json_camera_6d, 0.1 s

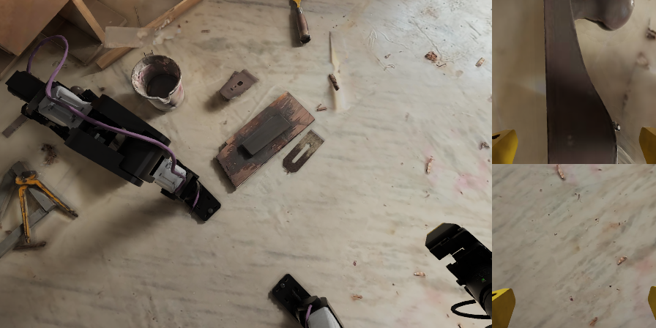R 390 163 492, 34 -14 93, 70 70 -15, 94. L -459 -131 781, -30 -6 95, 67 -72 17, 86. Camera 820, 0 -23 -97
{"right": {"position": [0.390, 0.163, 0.492], "rotation": [0.626, -0.704, -0.335, 0.702, 0.696, -0.151], "gripper": 0.094}, "left": {"position": [-0.459, -0.131, 0.781], "rotation": [-0.675, -0.692, -0.257, 0.674, -0.720, 0.167], "gripper": 0.086}}

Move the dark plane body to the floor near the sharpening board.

{"right": {"position": [0.390, 0.163, 0.492], "rotation": [0.626, -0.704, -0.335, 0.702, 0.696, -0.151], "gripper": 0.094}, "left": {"position": [-0.461, -0.133, 0.792], "rotation": [-0.668, -0.696, -0.263, 0.679, -0.715, 0.167], "gripper": 0.079}}
